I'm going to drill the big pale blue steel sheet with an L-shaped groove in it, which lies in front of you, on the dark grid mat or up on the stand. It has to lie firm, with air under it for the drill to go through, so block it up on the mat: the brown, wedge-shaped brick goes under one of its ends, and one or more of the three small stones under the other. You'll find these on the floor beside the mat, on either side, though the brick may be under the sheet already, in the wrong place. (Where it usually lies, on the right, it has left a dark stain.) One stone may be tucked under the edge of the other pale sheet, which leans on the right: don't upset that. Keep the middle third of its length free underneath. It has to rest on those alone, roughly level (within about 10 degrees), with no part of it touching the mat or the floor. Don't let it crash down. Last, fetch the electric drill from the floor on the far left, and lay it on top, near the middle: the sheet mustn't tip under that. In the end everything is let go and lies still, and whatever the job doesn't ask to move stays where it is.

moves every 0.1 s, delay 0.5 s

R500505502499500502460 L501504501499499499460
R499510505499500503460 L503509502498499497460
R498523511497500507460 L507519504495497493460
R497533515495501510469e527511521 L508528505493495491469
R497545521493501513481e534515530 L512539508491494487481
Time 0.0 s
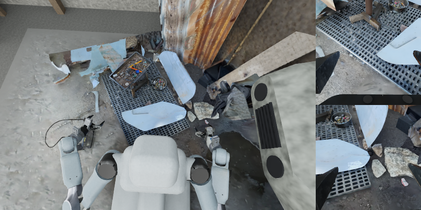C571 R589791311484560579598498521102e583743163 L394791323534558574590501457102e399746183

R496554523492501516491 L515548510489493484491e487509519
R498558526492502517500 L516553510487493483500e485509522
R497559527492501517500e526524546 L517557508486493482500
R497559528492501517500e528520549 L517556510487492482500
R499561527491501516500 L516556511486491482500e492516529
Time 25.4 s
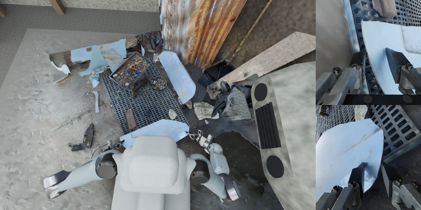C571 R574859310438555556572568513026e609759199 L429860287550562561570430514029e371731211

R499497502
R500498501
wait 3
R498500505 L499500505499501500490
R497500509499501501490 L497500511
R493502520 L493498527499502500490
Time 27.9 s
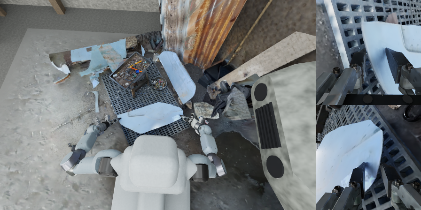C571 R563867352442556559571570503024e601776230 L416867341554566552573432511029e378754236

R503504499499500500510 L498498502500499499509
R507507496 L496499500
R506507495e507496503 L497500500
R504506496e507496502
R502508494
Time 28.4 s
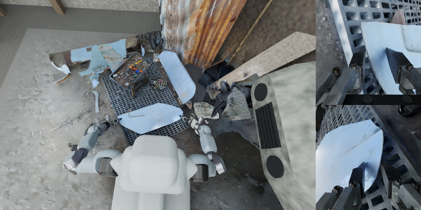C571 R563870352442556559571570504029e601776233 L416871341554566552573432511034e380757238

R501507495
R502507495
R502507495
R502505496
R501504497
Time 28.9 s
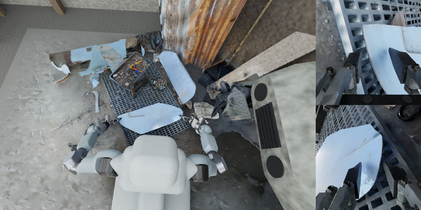C571 R564869352441555559571571504035e602775234 L415871341554566552572432511039e380757238

R501503498
R500501499
R500500499
hold
hold
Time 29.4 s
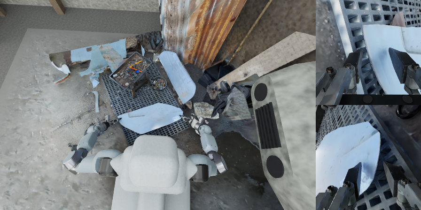C571 R565870352442556559571570503035e602775234 L415870341554566552572432512039e380757238

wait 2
R501500499 L494499499
R502499497 L489498498
R506499494 L481492496
R509498491 L478486494
R510497489 L476474488
R510495488 L477463484
R508492486 L474463476501502503500
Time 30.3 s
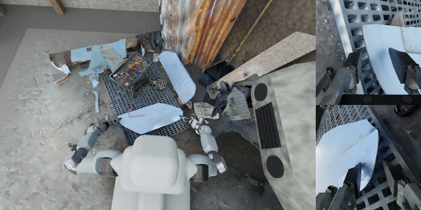C571 R565871351442557558571570503035e603775233 L415870341555565552572431512039e379756238

R507490484 L473468470502502505500
R507487478e517484480 L471483459502502509540
R508485475e519480477 L470494453503502512540
R507484470 L469502446503502513540
R506482469 L468505444503502514532
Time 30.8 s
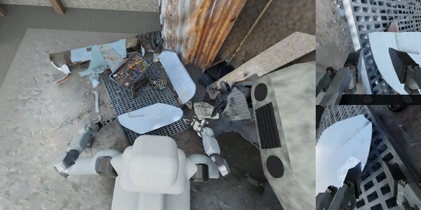C571 R569870345442557558571570503035e606772228 L402857337553566553572432512039e372744234

R508480470 L467507443502502515520
R508480470 L467507443502502515510e498478492
R508479470500500500540 L466506444503502514500e501486485
R509479470500500500540 L464505446504501514500
R508480472500500500540 L461506446503501515500
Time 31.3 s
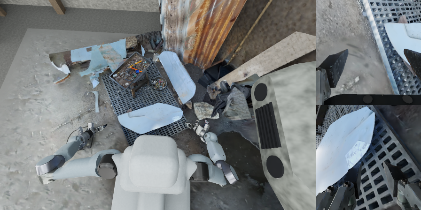C571 R573862333442557558571570503035e613764217 L383850318541570559584447505086e364720229

R507481473500500500536 L462505447503501515500
R506484477501500500524 L462505448504500515500e512507461
R505486480500500500512 L463505447504500515500e517512453
R504489484 L465503457504499513500
R504490488 L470501468503500511500
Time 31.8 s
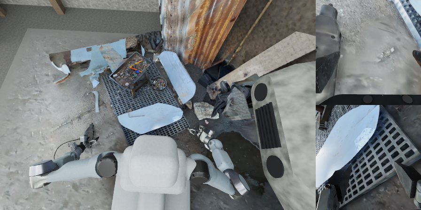C571 R577852317442557558571570503071e620750205 L364852292524573564596471498100e363711224

R503494493e499494492 L480501479502500507500e515511474
R502496496e498498494 L488502485501500504500e516511473
R501498499 L491498497
R500499499 L495498502
hold
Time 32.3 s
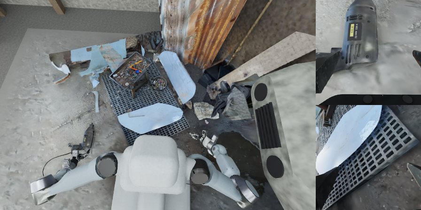C571 R580845307442557558571570503101e624739198 L346853269507571570600495495100e368715208

hold
hold
hold
L500503503
L500507507
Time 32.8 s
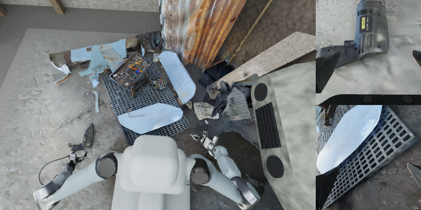C571 R580844305442557558571570503101e624737196 L342854264503570571600501495100e372718200

L500515514
L499521520e511529496
L498527529500501500500e513540500
L494529537
L495528537
L499527529500501500500
L500526525
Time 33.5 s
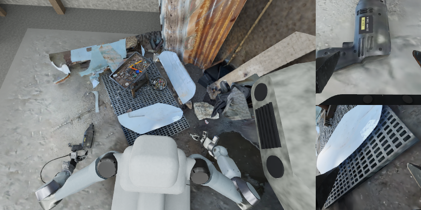C571 R580844305442557558571570503101e624737196 L342858268504571571600501494100e373723202

L498524526e512534518
L499520520e512528514
L497513517
L498510510
L500508507
